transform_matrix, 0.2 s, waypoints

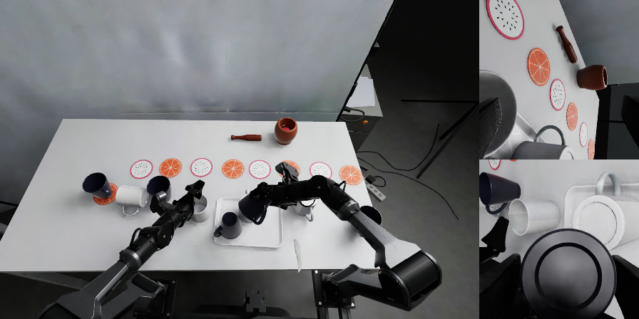R 246 -62 202, 23 65 -72, -5 -73 -68, 72. L 282 159 174, 85 -36 -40, 24 -41 88, 99. Camera -94 26 952, 55 -2 -84, -4 -100 0
right matrix: 0.972 -0.048 0.232 0.246 -0.192 -0.733 0.653 -0.062 0.139 -0.678 -0.721 0.202; gripper: 0.072
left matrix: 0.476 0.242 0.845 0.282 0.841 -0.405 -0.358 0.159 0.256 0.882 -0.396 0.174; gripper: 0.099

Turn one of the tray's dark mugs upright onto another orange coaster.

right matrix: 0.941 -0.240 0.239 0.271 -0.336 -0.576 0.745 -0.046 -0.041 -0.782 -0.622 0.226; gripper: 0.032
left matrix: 0.468 0.146 0.871 0.260 0.881 -0.157 -0.447 0.118 0.071 0.977 -0.202 0.187; gripper: 0.100
